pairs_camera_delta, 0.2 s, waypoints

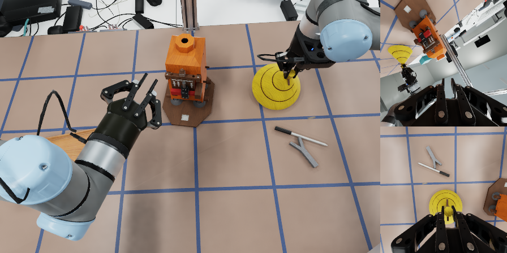R 310 -163 753, 4 43 90, -100 3 3, 23. L -91 -96 530, 35 -81 48, -82 -51 -26, 21. Camera 798, -5 -42 -91

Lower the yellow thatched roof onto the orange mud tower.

R: position x=-2 y=-15 z=-33 rotation rx=+0.5 ry=+0.3 rz=-0.2 grip=-23 | L: position x=+0 y=+0 z=+0 rotation rx=-0.3 ry=+0.3 rz=-0.5 grip=-1
